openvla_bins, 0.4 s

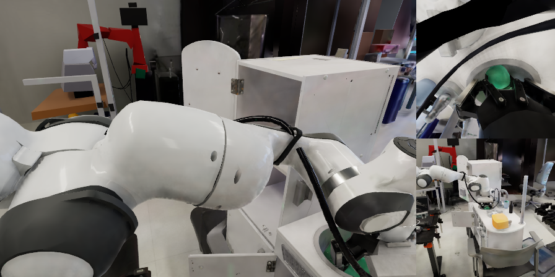R 336 293 550, 7 81 58, -100 7 3, 55. Camera 733, 0 -90 -43

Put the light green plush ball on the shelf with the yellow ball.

128 128 128 128 128 128 41
